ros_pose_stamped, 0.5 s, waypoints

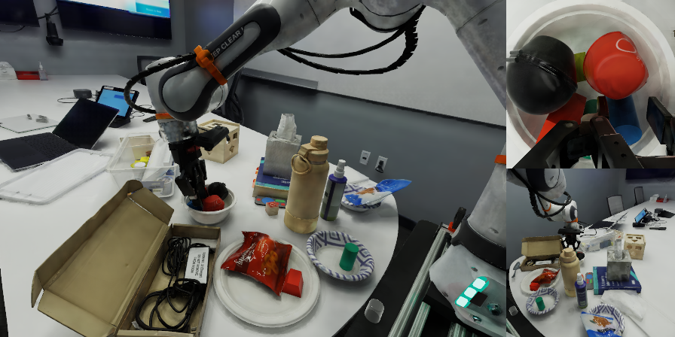R 562 242 72, -25 -11 -96, -59 80 6, 38. Camera 81 547 444, 62 -65 -44, -69 -72 8
pose: {position: {x: 0.5621, y: 0.2422, z: 0.0716}, orientation: {x: 0.312, y: -0.939, z: 0.015, w: 0.140}}
gripper: {position: 0.0384}

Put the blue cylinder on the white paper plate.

pose: {position: {x: 0.5636, y: 0.2443, z: 0.0569}, orientation: {x: 0.304, y: -0.942, z: 0.028, w: 0.140}}
gripper: {position: 0.0390}
